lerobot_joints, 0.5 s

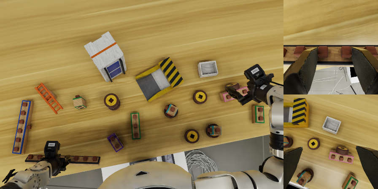R joints 9 -68 -26 -9 28 63 54, 249 -335 195, 54 20 -82, 34 -94 0, 80. L joints -32 100 -95 -25 -90 14 12, 125 266 58, 20 -8 -98, -20 -98 4, 45. Camera 126 -11 894, 19 -4 -98, -18 -98 0
{"right_j1.pos": 9.0, "right_j2.pos": -67.5, "right_j3.pos": -25.5, "right_j4.pos": -8.6, "right_j5.pos": 27.5, "right_j6.pos": 62.7, "right_j7.pos": 53.8, "right_grip.pos": 100, "left_j1.pos": -32.2, "left_j2.pos": 99.6, "left_j3.pos": -95.4, "left_j4.pos": -24.9, "left_j5.pos": -90.4, "left_j6.pos": 13.8, "left_j7.pos": 12.1, "left_grip.pos": 57}

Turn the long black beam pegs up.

{"right_j1.pos": 9.0, "right_j2.pos": -67.5, "right_j3.pos": -25.5, "right_j4.pos": -8.6, "right_j5.pos": 27.5, "right_j6.pos": 62.7, "right_j7.pos": 53.8, "right_grip.pos": 100, "left_j1.pos": -17.4, "left_j2.pos": 95.4, "left_j3.pos": -101.4, "left_j4.pos": -17.2, "left_j5.pos": -71.9, "left_j6.pos": -28.7, "left_j7.pos": 11.1, "left_grip.pos": 0}
